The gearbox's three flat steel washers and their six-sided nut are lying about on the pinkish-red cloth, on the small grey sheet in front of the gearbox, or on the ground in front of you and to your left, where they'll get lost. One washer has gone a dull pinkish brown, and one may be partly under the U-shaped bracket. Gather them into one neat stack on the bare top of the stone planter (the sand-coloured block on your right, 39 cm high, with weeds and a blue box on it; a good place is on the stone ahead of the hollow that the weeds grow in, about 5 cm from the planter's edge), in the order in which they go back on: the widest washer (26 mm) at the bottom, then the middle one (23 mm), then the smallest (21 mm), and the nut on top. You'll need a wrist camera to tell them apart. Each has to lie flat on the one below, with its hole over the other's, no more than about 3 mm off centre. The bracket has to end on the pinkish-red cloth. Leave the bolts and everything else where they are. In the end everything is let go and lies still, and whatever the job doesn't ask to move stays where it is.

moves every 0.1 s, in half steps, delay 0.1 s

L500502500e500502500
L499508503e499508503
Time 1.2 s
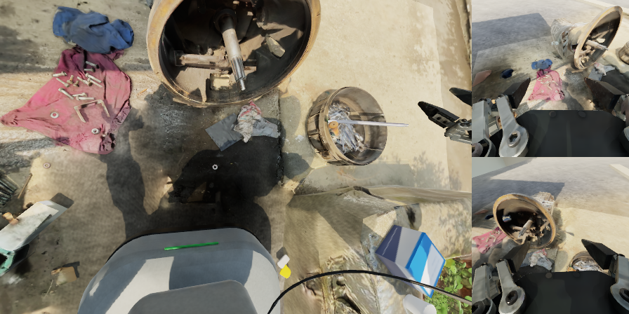C575 R613552290471559575594501535101e628518142 L386558256530558576594497466102e393526115

L500518506501500497500e498516507
L501530510501502496500e497522511
L502540514500502494500e495530516
L503548518500502494500e494536521
L509558522500504494500e495542525
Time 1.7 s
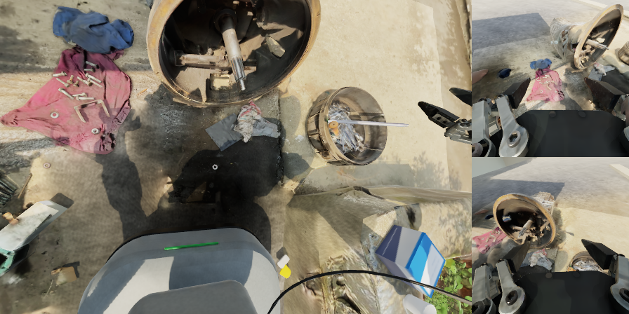C575 R613552290471559575594501535101e628518142 L386564258532557576594494465102e393531118

L516566526500506494500e492548530
L524574530498508492500e492550536
L533582534498510492500e492554540
L543588539498512494500e491556547
L554594540496514495500e493556550
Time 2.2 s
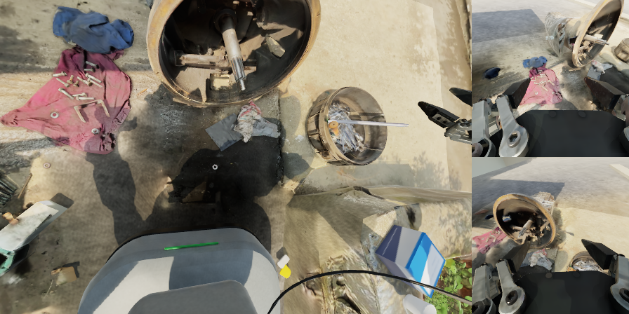C575 R613552290471559575594501535101e628518142 L391583265539557572591490459102e391543126

L565596543496518495500e491554557
L574598544495520497500e490554564
L584602541494524500500e490552570
L592600541494528502500e489548574
L595600538495530506500e491542578
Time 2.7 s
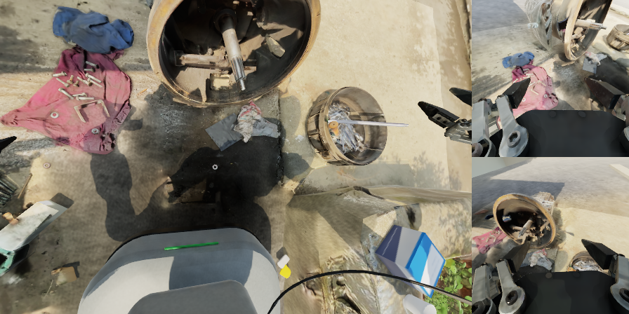C575 R613552290471559575594501535101e628518142 L408608275551560562582487444102e389556141

L598598533494532508500e489538581
L599598524493534511500e491532585
L592594520494536514500e491526586
L585592511495540518500e491520586
L573590507496540522500e490514589
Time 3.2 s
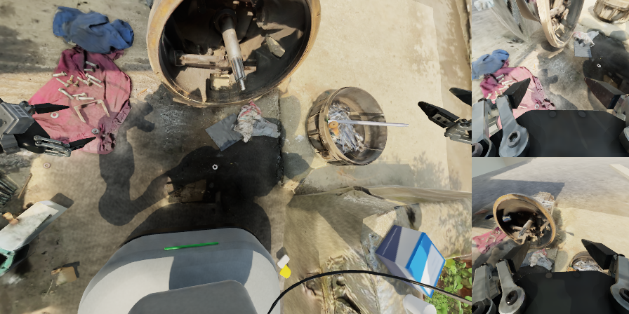C575 R613552290471559575594501535101e628518142 L431632282560568542563492423102e387564161

L557588503497540524500e489508587
L542584500496540526500e491502586
L522580497496540528500e491496585
L507576496497540530500e489490581
L486572494497538532500e489484574
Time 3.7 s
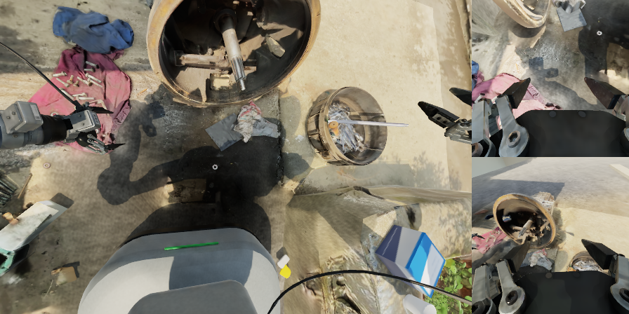C575 R613552290471559575594501535101e628518142 L442653282553583519533501406102e385566182

L472564496498536534500e490482570
L455556497498534534500e491478566
L446548502497532532500e492476561
L432542504499530532500e492474555
L426534506499528532500e492474549
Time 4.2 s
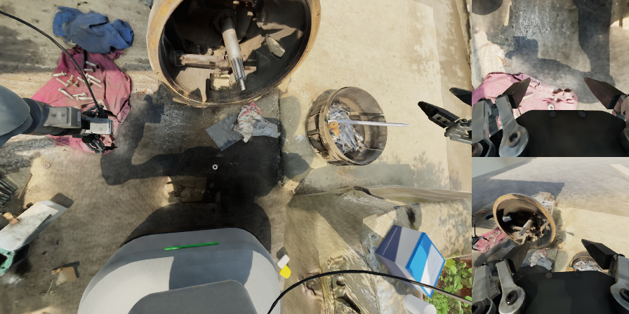C575 R613552290471559575594501535101e628518142 L433668282530595505502505400102e383561198

L425526507499524530500e493474544
L428516510498520526500e495476539
L430512509499518523500e495478533
L438508511498514521500e496480526
L450504507499512517500e496484522
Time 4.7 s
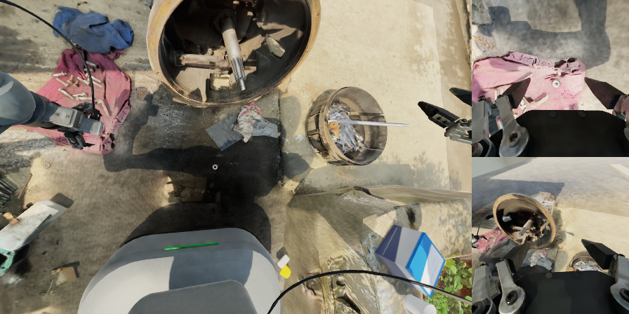C575 R613552290471559575594501535101e628518142 L415673284508600500482502402102e381555208

L464500507500508513500e498488513
L478500503500506506500e498492507
L490500501e499496504
L494500500
hold
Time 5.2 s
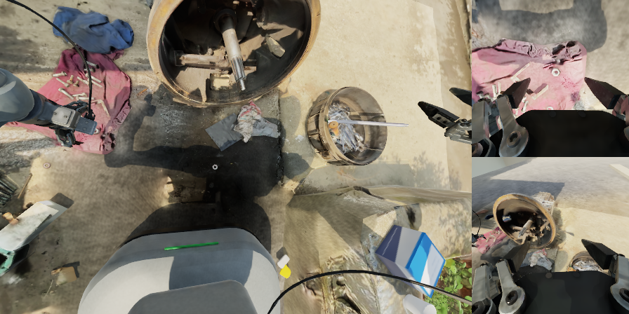C575 R613552290471559575594501535101e628518142 L409673285501600500477500403102e381553211

hold
hold
L498504501500492500486
L498508501500484500486
L498510501500482500489
L502512499500484500500
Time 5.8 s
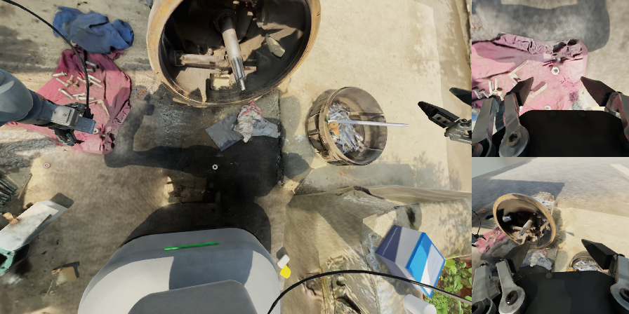C575 R613552290471559575594501535101e628518142 L408674285500600500483500401090e381554211

L502512499500484500485
L502510499500482500485
L502510499500482500489
L503510501500484500500
L502512499499484498485
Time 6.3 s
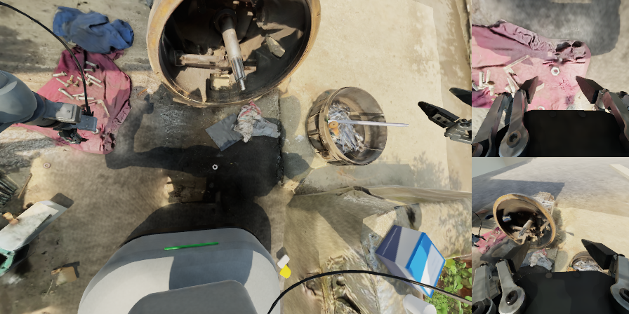C575 R613552290471559575594501535101e628518142 L408676285500600500497500400074e382555210

L502512499499482498485
L500512500500480500489
L503510501500484500500
L504510499500484500485
L502510499500482500485
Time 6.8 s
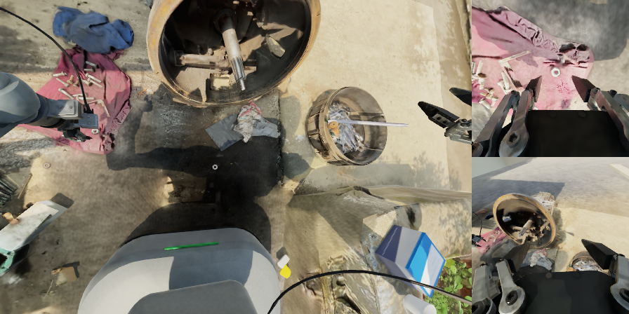C575 R613552290471559575594501535101e628518142 L407678285500600500513500401058e384558210

L502512499499482498489
L502510499500484500500
L499510498500486500491
L506512498499488498491
L502512499500490500494
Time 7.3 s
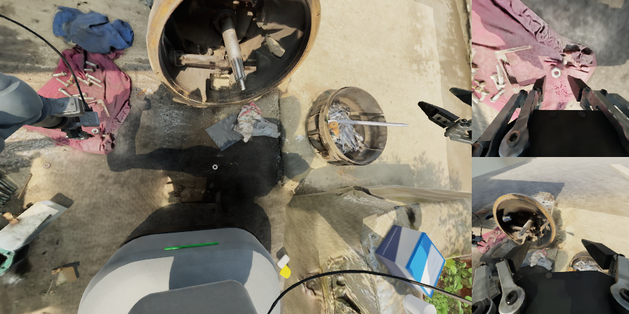C575 R613552290471559575594501535101e628518142 L407680285500600500525500403043e386560209

L502510499500492500500
L504510499
L502512499
L502512499
L504510499
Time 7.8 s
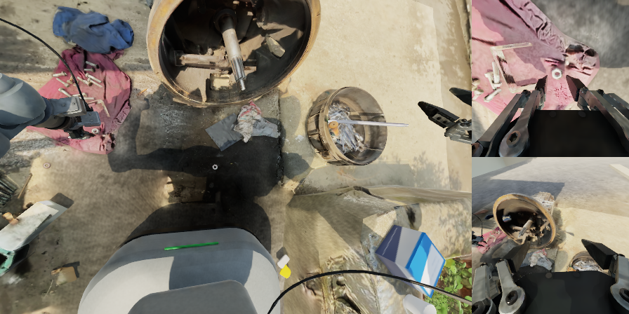C575 R613552290471559575594501535101e628518142 L406683285500600500530500405038e387561209

L504510499
L506512498
L504512499e511514495
L504510499e510514493
L506508498
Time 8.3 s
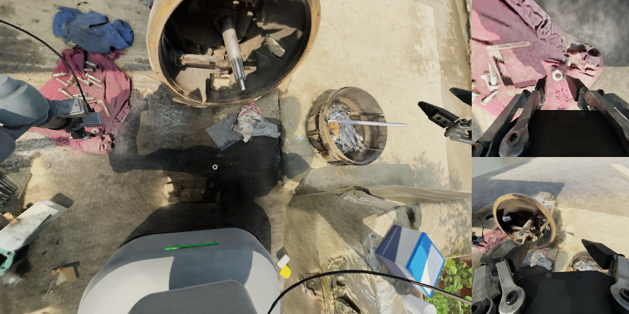C575 R613552290471559575594501535101e628518142 L406685285500600500530500405038e389563210

L504508499
L500500500
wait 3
L504498499
L505498496
L505500496
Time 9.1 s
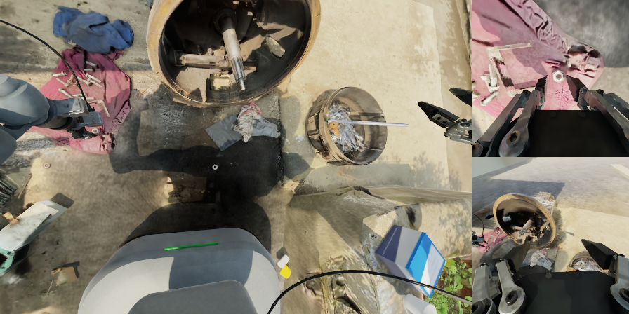C575 R613552290471559575594501535101e628518142 L407685285500600500530500405038e389564209

hold
L499500498500500500479
L499500498500500500479
L499500498500500500484
L500500500500500500494
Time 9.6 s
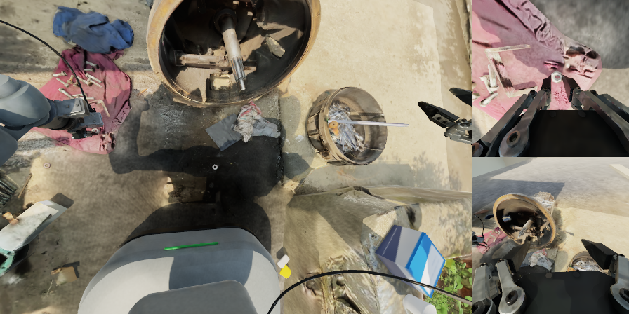C575 R613552290471559575594501535101e628518142 L407685285500600500530500405023e389564209

L500500500500498500494
L500500500500498500494
L500500500500500500504
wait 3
L500492500
L500484500
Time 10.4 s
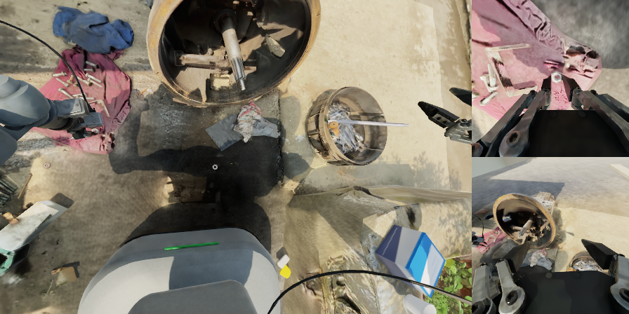C575 R613552290471559575594501535101e628518142 L407685284500600500531500405023e389563209

L523454499500506500500
L549430497500510500500
L577422499502518499500
L590428499502520499500
L593432496501522497500
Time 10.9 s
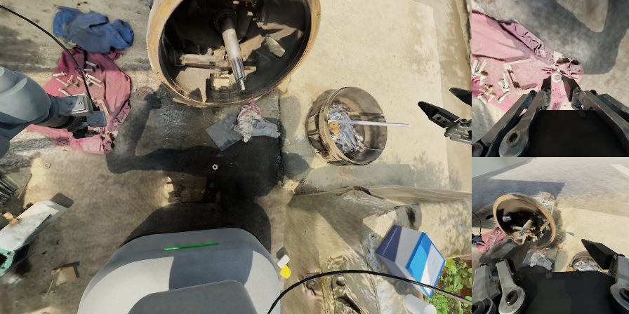C575 R613552290471559575594501535101e628518142 L414674283500600499525499403023e385560208

L591430497501522497500
L587430498502520499500e506496519
L590430499502520499500e512498526
L561458500501512497500
L524484503
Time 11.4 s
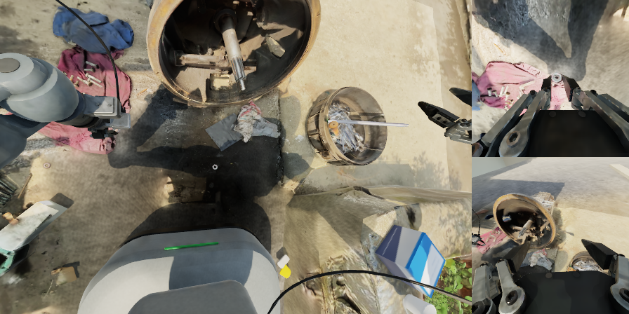C575 R613552290471559575594501535101e628518142 L436657282500600499508499400023e385558212

hold
hold
L514514498498502501500e511506509
L559546494496510499500e538524528
L619582493495522497500e576544550
L667604484494534495500e610554564
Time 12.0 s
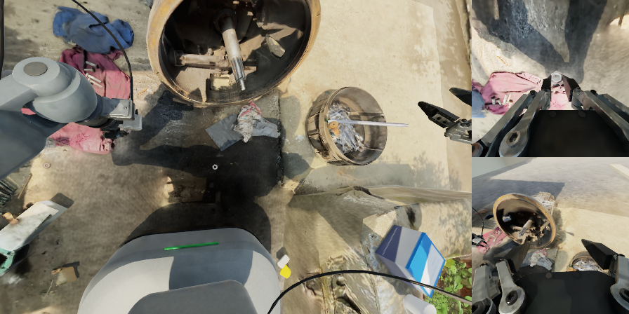C575 R613552290471559575594501535101e628518142 L447661282501600499501499400023e392561217

L684608479496540499500e633550570
L683596481501544502500e645538568
L663576487503542503500e637524558
L624552495506534505500e614512544
L572528503506522505500e573502526
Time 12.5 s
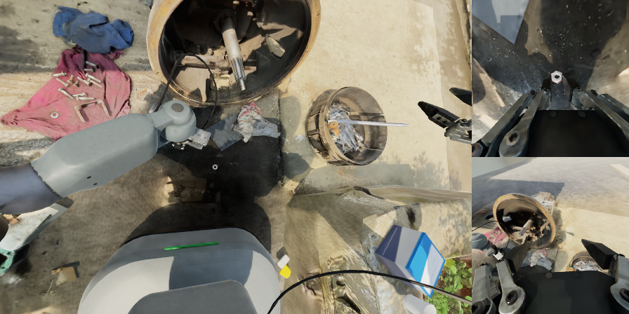C575 R613552290471559575594501535101e628518142 L492684278502600498467498406023e422571231

L525512505503508503500e529500512
L500504506
L499500504
hold
hold
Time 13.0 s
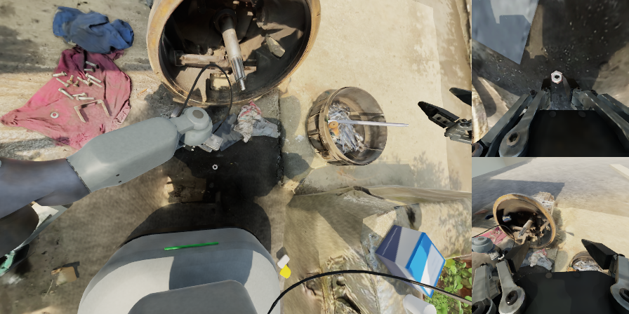C575 R613552290471559575594501535101e628518142 L498686278500600500461500408023e430571234

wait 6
L500504500
L500508500
L499510498
L501512496
L501512496
L501512496
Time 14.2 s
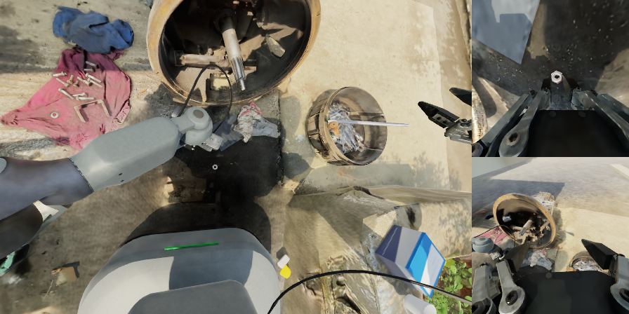C575 R613552290471559575594501535101e628518142 L498688279500600500461500408022e431572234

L499510496
L498510494
L501508496
L501508496
L501508496e505510488
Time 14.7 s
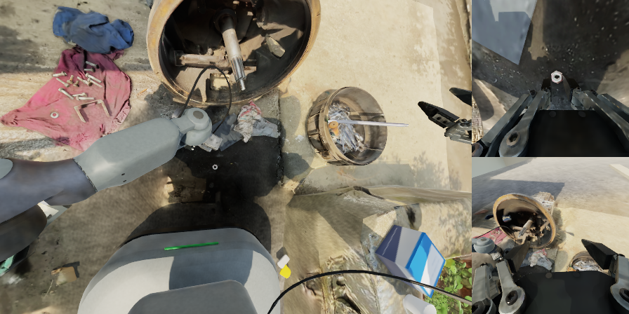C575 R613552290471559575594501535101e628518142 L497689279500600500461500408022e432572234

L501508496e504512486
L503508495
L500500500
L500500500
hold
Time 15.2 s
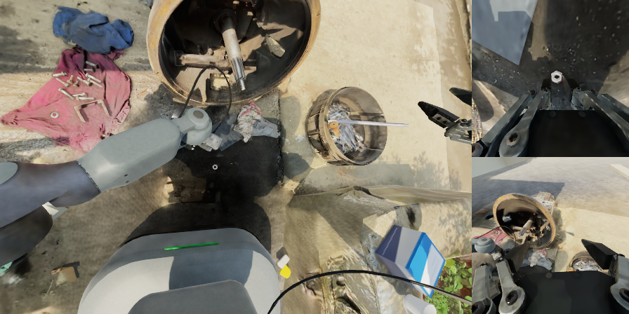C575 R613552290471559575594501535101e628518142 L498690280500600500461500408022e433573233

hold
L499500498500500500515
L499500498500500500515
L500500500500500500512
L499500498
L499492498
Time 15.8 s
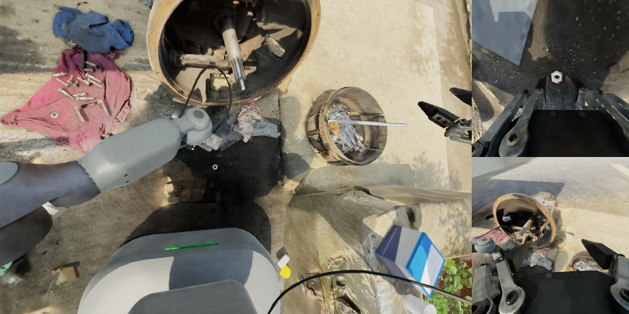C575 R613552290471559575594501535101e628518142 L498690280500600500461500408036e432573233

L500486500
L471454507
L444424515
L422414524500498500500
L425418521
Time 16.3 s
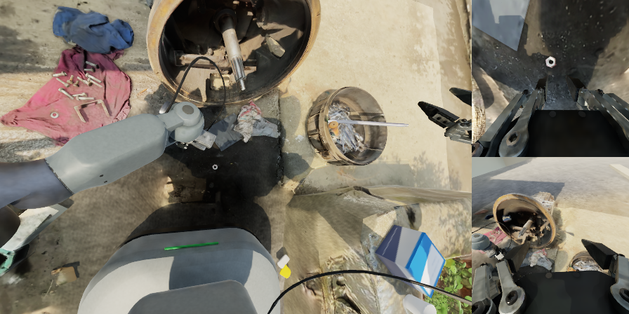C575 R613552290471559575594501535101e628518142 L491683279499600499461499408036e424571233

L416422520500500500500
L414424518499500503500
L454452514
L490480509
L508498498
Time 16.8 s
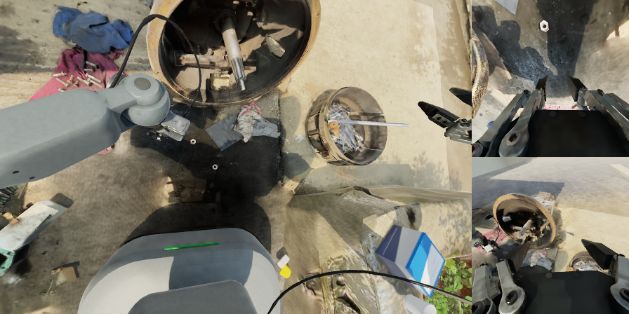C575 R613552290471559575594501535101e628518142 L472666284497600498463497407036e406561233

hold
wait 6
L486502509e495498497
L450512528501498504500e487496493
L394524556502496508500e476492491
L336532574504494511500e466486485
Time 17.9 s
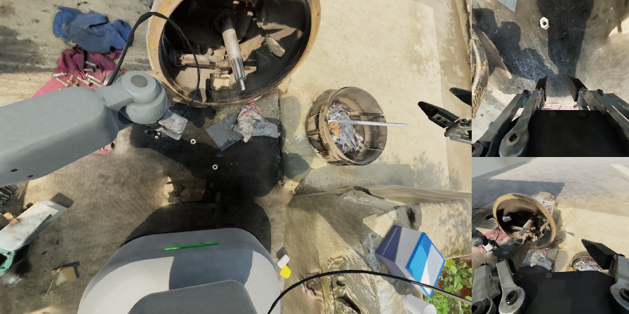C575 R613552290471559575594501535101e628518142 L468667287497600498461497408036e405560233

L291532577502492514500e459482481
L263528567500492515500e456480480
L249522548498492513500e456480480
L248512525495490512500e458480479
L266504503495488510500e462480480
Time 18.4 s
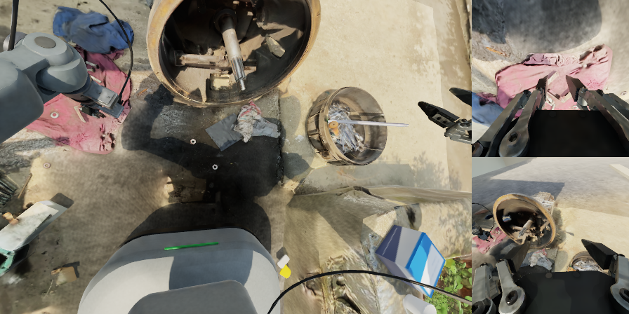C575 R613552290471559575594501535101e628518142 L416673302488599498463493407036e396556229

L299498487494490508500e467482483
L345494479495492506500e477486486
L404494486497494503500e484492490
L458498494e495496497
L489500499
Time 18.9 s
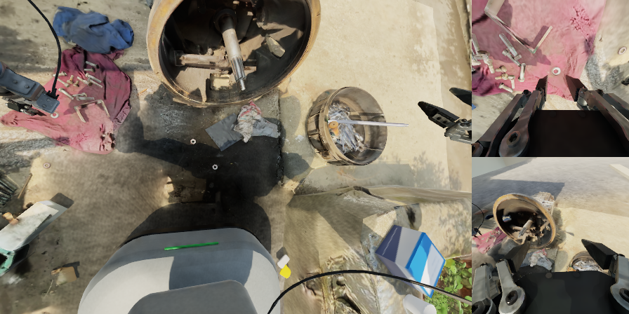C575 R613552290471559575594501535101e628518142 L379673299483598493469488406036e389553225

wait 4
L498502501
L498506501
L497510499
L497510499
L497510497
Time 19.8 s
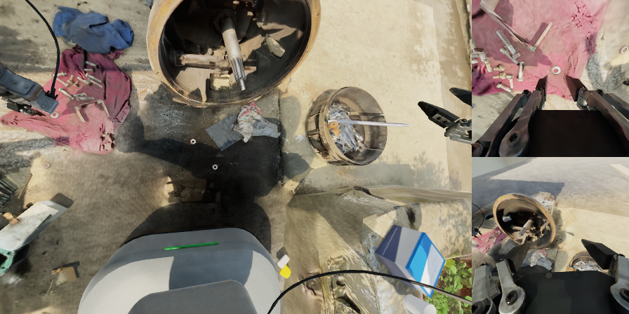C575 R613552290471559575594501535101e628518142 L378674299483598493469488406036e390553226

L497510497
L499512496
L497512497
L496512495
L496512495
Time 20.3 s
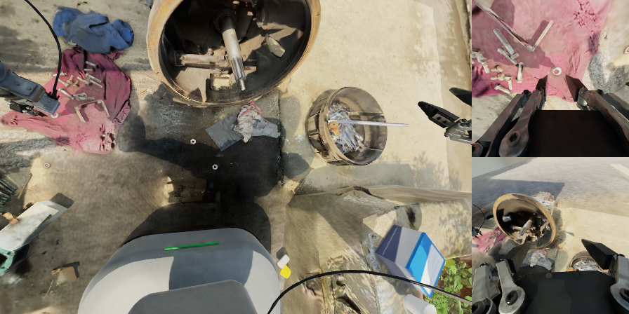C575 R613552290471559575594501535101e628518142 L378676300483598493469488406036e391554227

L496512495
L498512494
L498512494
L498512494
L496512495
